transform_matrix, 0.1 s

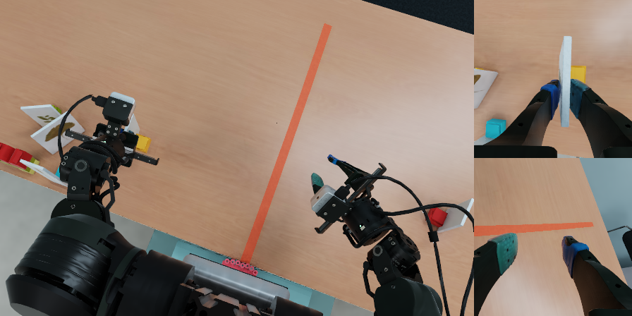R 287 -87 170, 63 68 -37, 72 -33 61, 37. L 231 291 143, 56 14 -82, 4 -99 -14, 5. Camera 48 -2 915, 26 9 -96, 34 -94 0
right matrix: -0.294 0.719 0.630 0.287 0.648 -0.334 0.685 -0.087 0.702 0.609 -0.367 0.170; gripper: 0.037
left matrix: 0.830 0.045 0.556 0.231 -0.042 -0.989 0.142 0.291 0.557 -0.141 -0.819 0.143; gripper: 0.005

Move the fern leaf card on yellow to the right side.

right matrix: -0.402 0.726 0.558 0.294 0.635 -0.218 0.741 -0.058 0.660 0.652 -0.373 0.176; gripper: 0.038
left matrix: 0.791 -0.131 0.597 0.237 -0.216 -0.974 0.073 0.273 0.572 -0.187 -0.799 0.147; gripper: 0.000
